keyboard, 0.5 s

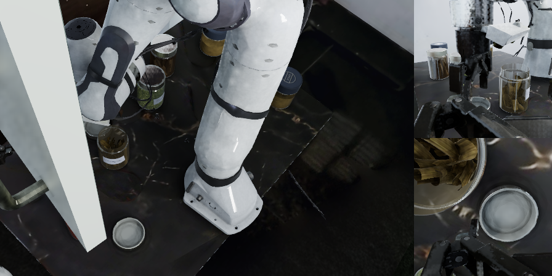R -164 957 605, 0 100 0, -99 0 12, 88. L -306 845 495, 93 0 36, 36 0 -93, 88. Camera 1004, 13 85 51, 99 -15 0

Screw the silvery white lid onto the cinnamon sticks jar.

R> d3 f19 w2 L> i22 j9
